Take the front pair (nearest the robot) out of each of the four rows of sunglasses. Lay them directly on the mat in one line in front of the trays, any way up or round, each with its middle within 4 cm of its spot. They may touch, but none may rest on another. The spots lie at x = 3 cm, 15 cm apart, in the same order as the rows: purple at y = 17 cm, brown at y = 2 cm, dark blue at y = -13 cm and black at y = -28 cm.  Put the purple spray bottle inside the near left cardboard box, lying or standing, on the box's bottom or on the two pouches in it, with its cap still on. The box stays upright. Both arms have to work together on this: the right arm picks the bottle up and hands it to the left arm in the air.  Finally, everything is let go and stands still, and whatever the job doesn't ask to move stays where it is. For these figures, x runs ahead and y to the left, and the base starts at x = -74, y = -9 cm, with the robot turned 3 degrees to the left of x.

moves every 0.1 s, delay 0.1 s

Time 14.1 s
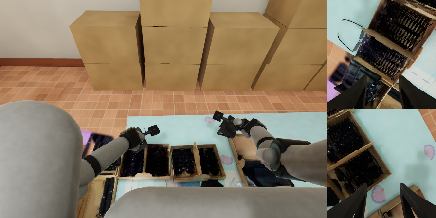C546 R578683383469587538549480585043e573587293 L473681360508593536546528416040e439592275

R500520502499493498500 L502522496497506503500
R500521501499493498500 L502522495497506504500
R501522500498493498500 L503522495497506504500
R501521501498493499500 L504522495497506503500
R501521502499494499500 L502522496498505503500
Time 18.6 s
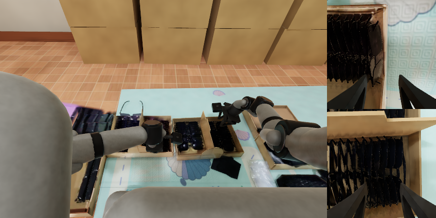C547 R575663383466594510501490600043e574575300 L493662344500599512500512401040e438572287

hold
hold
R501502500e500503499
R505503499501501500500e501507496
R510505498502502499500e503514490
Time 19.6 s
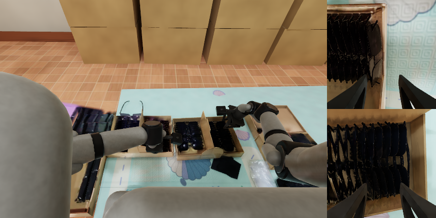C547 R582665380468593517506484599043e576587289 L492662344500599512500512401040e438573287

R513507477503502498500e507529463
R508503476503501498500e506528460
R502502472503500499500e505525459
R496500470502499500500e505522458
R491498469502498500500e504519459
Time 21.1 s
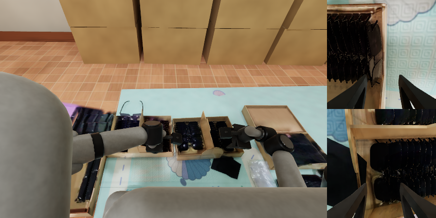C547 R575662352467591523501476597043e579606251 L492662344500599512500512401040e438573287

hold
hold
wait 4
R499506505499498500494 L499505506498500500500
R499511509497497500493 L498509510497499500500
R500512510497496500500 L499509512497499499500
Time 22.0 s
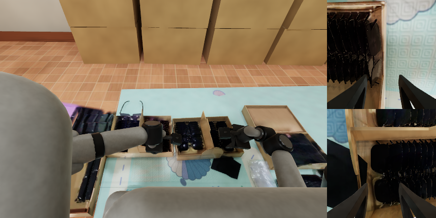C547 R574664352466592521500478598038e579606251 L491663344499599510500510401040e439573287

R502504510 L503503510
R501504507499499499500 L503505505498500499494
R501508504 L503506504498500499494
R500509503498499500500e507495509 L502506505498499499500
R501509504e508495510 L503505506
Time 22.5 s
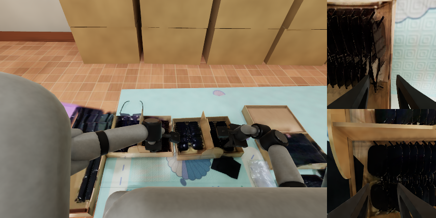C547 R574667355465592516497481598036e581604257 L491666348499600507501507400034e442574289

R502507505499499500500 L503506505498500499500
R504506505498499499500 L503506503
R502504503 L502504503
R500501502 L502501503
L502500502
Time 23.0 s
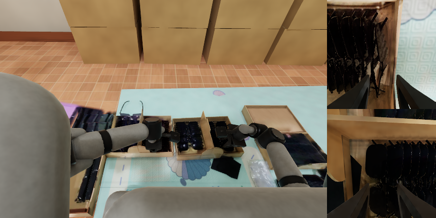C547 R574669356465593514496484599036e583602261 L491669349499600505502505400034e443575290

L502500502
L502500503
L502500502
L502500502
hold
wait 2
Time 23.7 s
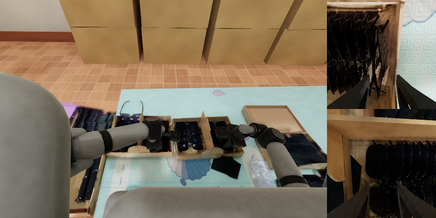C547 R574669356465593514495484599036e583602261 L492668349500600505502505400034e444575290

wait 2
R501503501500500500495 L500504500499500500495
R502505502500500500495 L500506499499500500495
R502506502499500500490 L500506499499499500490
R501506502499500500490 L501506499499499500490
R499507502499500500490 L501507500498500500490
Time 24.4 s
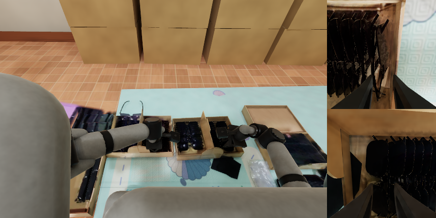C547 R575671356465593512495485599025e583601263 L491670349500600503502503400023e445576290

R498508501499500500492 L501508500498500500492
R497508501499500501495 L501508500499500500495
R497508502 L501509499
R497506502500500500500 L501508499499500500500
R497505502 L500507500
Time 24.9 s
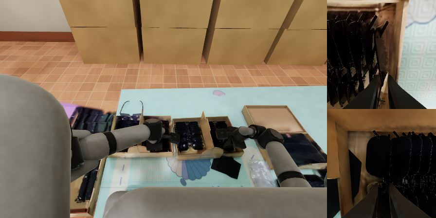C547 R576675356466593510495487599014e583600265 L491674349499600501502501400012e447577290

R496503502 L501503502
R498503501
R497503501499500501495 L500501500500500500495
R497503502499500501495 L500501500500500500495
R497503500500500500493 L500501500500500500495
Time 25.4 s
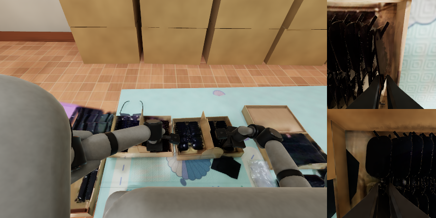C547 R576675357466593510495488599013e583600267 L491675349499600500503500400007e448578290

R497502499500500500494 L500501500500500500495
R497502499500500500495
R497503498500500501495
R497503498500500501495
R497503498500500501495 L500501500500500500505
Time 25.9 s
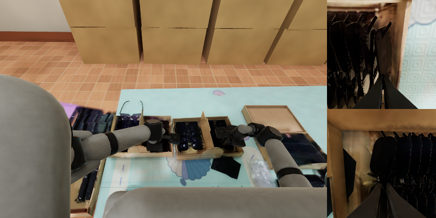C547 R576674358466593510495487599008e583599267 L491675349499600500503500400002e448577290

R497504498500500500505
R498497498 L500493500
R498489498 L500484499
R499483497 L499477500
R501478499500501501505 L496476499
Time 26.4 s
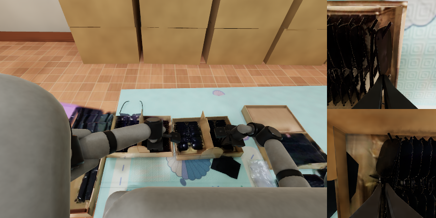C547 R574672357466593510494487599005e583600265 L492671349500600501502501400002e446576290

R503474501502501501500 L495476498503500500500
R504473501504501500500e511500486 L496476499507500500500
R504468499507502500500e513502478 L495473500512500501500
R505463497510503499500 L495469501515501501500
R504463497511504500500 L495468502516501501500
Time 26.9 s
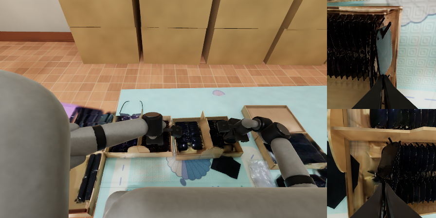C547 R573658357465592518496479598004e585601258 L493657350501599513501513401002e439570289

R504466496510503500500 L493470503515500502500
R503474497508502500500 L493478502511500502500
R503480498506502500500e509498487 L495483502509500501500
R503489500503502500500e509497493 L495492501505500501500
R504495500 L496499499
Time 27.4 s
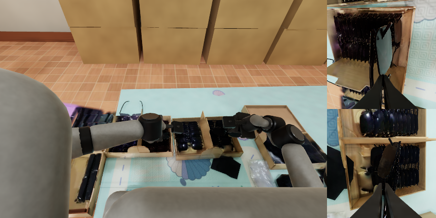C547 R574645356465588532500466594004e586603248 L492644351501594533500533406002e433567286

R503498501 L496502498
R503498501 L496501499
R502498501 L496501499
R502498501
R502498501
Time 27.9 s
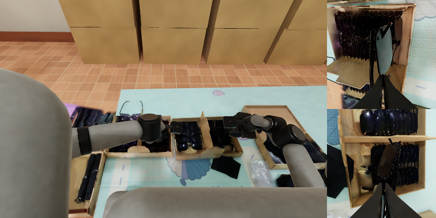C547 R574644356466588532500466594004e587602248 L491644351500594533500533406002e432566285

R502499501
R502499501
hold
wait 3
R500502490498500500500 L502502491498500500500
R499503480496500500500 L503503481496500500500
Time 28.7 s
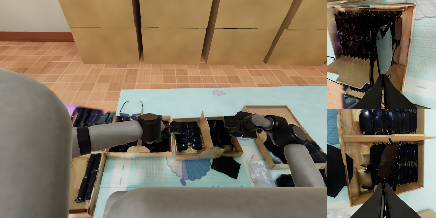C547 R575644356466588533500465594004e588602247 L491644350500594533500533406002e432566285

R499507468493500500500 L505506470493500500500
R498511462491499500500 L504509465492500500500
R499511466492499500500e512495477 L504509468492500499500
R499513467491500500500e515492479 L504511469490499499500
R501515464490500499500 L504515466488499500500
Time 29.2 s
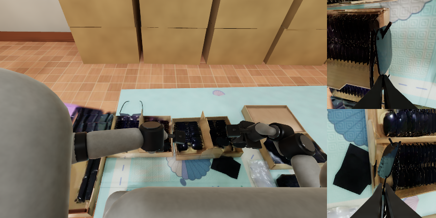C547 R574645342466591523501475597004e590602238 L493645338500597525499525403002e431566284

R500515464490500500500 L505517465487500500500
R498519464488500501500e512491486 L507518468486500499500
R499521466486499500500e518488491 L508520470486500499500
R500521468487498499500 L508520471487500499500
R498522468487499500500 L507522469486500499500
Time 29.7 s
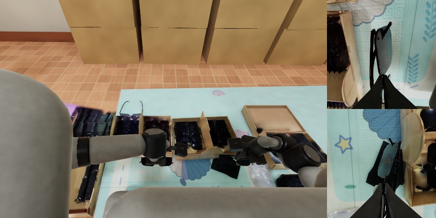C547 R575652326467594506501493600004e596597231 L495652324499600506500506400002e432567284

R497525465485500501500e515488496 L508522470485500499500
R498524467486500501500e520485500 L508521472486500499500
R503527470488500499500 L509524473488500499500
R502530472489500499500 L509527474489501499500
R499525477491500500500e511491505 L508522478490501498500
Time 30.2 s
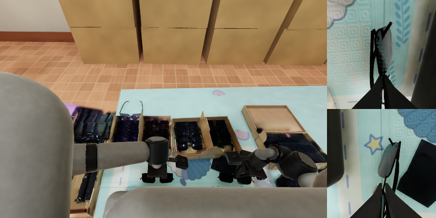C547 R574663312465593487500514599004e601592230 L496663312498599486501486401002e435572283

R502522485496500499500e513490506 L507519484494500498500
R503522490 L506520489
R502520494 L505520492
R500518496 L505517497
R500511500e503499507 L505509503
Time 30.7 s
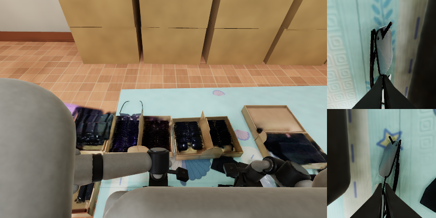C547 R574673305466592481501520598004e604590231 L497672304499598478500478402002e437577281

R499506499e503499505 L505503503
R499503498499499501514 L505501502500500499514
R500503498499500500506 L504501502500500499508
R501504498 L504501502
R500503498 L504501502
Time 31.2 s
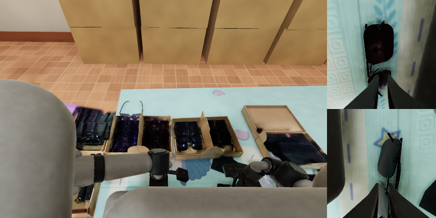C547 R574674306466592482501520598011e604590232 L497674305499598478500478402011e438578281

R499503498 L503502501
R500500500 L500500500
R500500500 L500500500
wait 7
R500491502 L500493501
R500480504 L500486502
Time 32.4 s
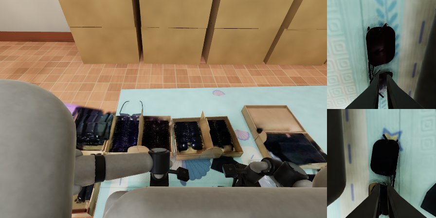C547 R574674305466592481501521598009e605590232 L498673305500598479500479402010e438577281

R490470513503500498505 L494475507
R480467517504499496505 L488470508501500500500
R471477519505498495512e508494520 L479478511504500498507
R471488521506499494510e506495526 L474488511505499496507
R474491524507499492505 L470493512505499495500
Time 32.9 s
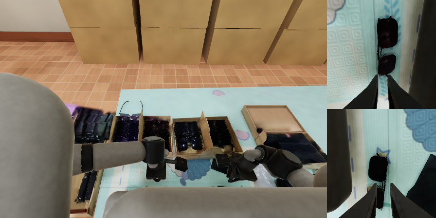C547 R563662312472595485501516599021e606588237 L493661312505599485498485401015e431569281

R484492519506500495500 L479498505503499497500
R480491521506500497509 L481498505503499497506
R475493521505500495509e493504525 L480497507504500495506
R466492522506499495506e490504531 L471495513506499495500
R484493521506500496500 L479499507503499497500
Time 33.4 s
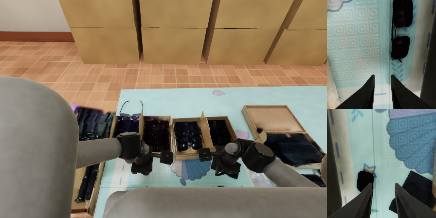C547 R553659318481598491501510600030e604589246 L483658318512599492498493400021e422563275

R484492523506501496510 L481500504503499497507
R477494521506501494510 L480497508504500495507
R464492521506499495505e482504533 L470496513506499495500
R478493518504500498500e492497527 L479498507503498497500
R484492524506500496510 L481500504503499497506
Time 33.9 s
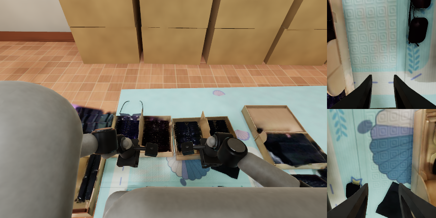C547 R540656327490599499500501600039e597591259 L472655325520598502498503400027e416555269

R480493528507500494510 L479498508504499495506
R467494525506498494506 L469496514506498495500
R478494518504499497500e484497526 L476499508503498498500
R484495525505500499500e487495524 L482501506503499497507
R488497534506500498500 L483500509505500494507
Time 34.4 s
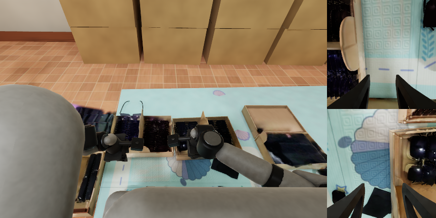C547 R532654336498600507500493600048e590590270 L464653329527596509498510401034e413550266

R483499536505500498500 L474498515507499494500
R484496524504499500500 L480500508504498497500
R490499527504499501500 L489504510
R495503535505500501500 L492506518
R498504540505501500500e483498517 L491505526
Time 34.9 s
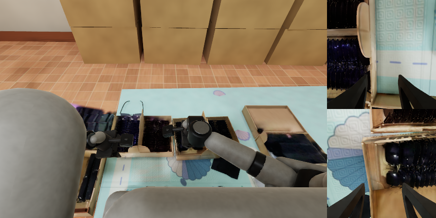C547 R529654350501599513501487599048e583590278 L456652336533593516500517402039e412550265

R492500524503499501500e489496514 L496504515
R493509515 L501510510498500500500
R495519510 L502515510496501500500
R497522508501499501500 L502515512496500499500
R495519504 L504513509497500499500
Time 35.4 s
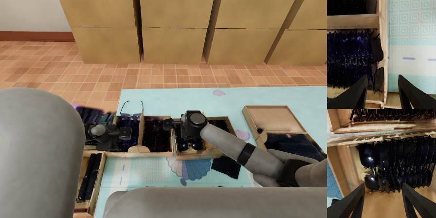C547 R529659361502598517501483598048e577590283 L454656344533593513500514401039e415556269

R494514503 L503511506
R495510502 L503510503498501500500
R495509501 L502509502
R496510499 L501507502498500500500
R497510499 L502507502
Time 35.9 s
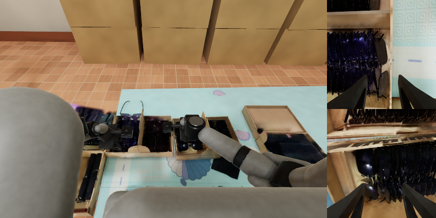C547 R528664362501598518500482598048e575592282 L454660347534594510500511401039e417561271

R496510499 L501508502498500500500
R496509499 L501508501
R496507499 L502506500
R497504500 L501504500
R497502501 L501503499
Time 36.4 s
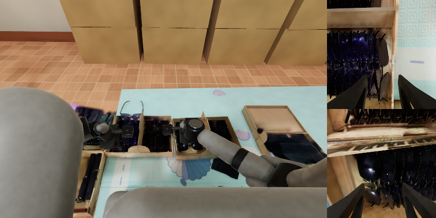C547 R528668361501598517500483598048e573593281 L454662348534594509501509400039e419563272

R496502501 L500503499
R496502501 L501503499
R496502501 L501503499
R498501500 L500502499
hold
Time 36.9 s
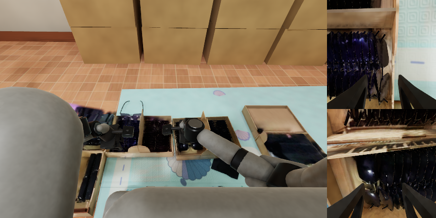C547 R528668361500598518500482598048e573593281 L454662348534594509500509400039e419564273

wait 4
R500505497501499500500 L499506501499499500495
R501508494501497500500 L497511502497498500495
R501511491500497500500 L499514503497497499490
R502511492500497499500 L501513503498497499490
R502511493 L502513502498499499490
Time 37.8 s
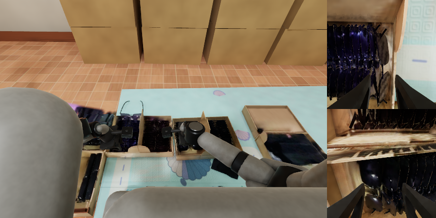C547 R527670359499598519497481598048e573594280 L452667349533594506504505400026e421567274

R501511493 L502512501498500499490
R503514492 L503512501498500499490
R502516492 L504513501498500500494
R501514493 L503511501498500500500
R501512494 L504508501
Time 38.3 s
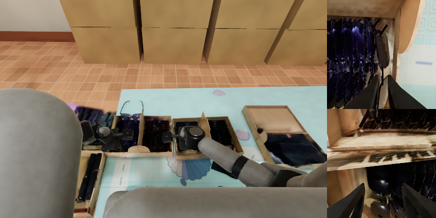C547 R528676357499598519496481598048e573595278 L452673349533594503505501400012e425571276

R500507497 L502506501499500499500
R500506498 L502506501
R501504499 L502504501
R501503500 L502502501
R500503499 L502501500500500500495
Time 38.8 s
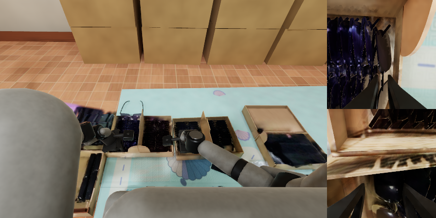C547 R528678355499598518496482598048e573596277 L452675349534594501504500400012e426573277

R500505498 L502501500500500500495
R500507497 L503502500500500500495
R501508497 L502502500500500500495
R501506499 L503501500500500499495
R500505500 L503502500
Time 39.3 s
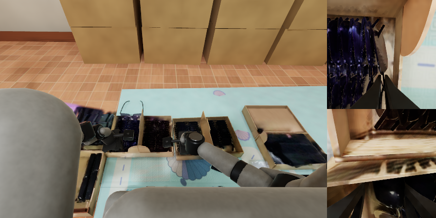C547 R528680354499598518496482598048e572597277 L452674349534594501504499400005e426573277

R501504500499500500495 L502502500
R501504498499500500495 L502502500
R502504498499500499490 L502502499500500500505
R502504497499500499490 L502502500
R502504497499500499490 L502502500
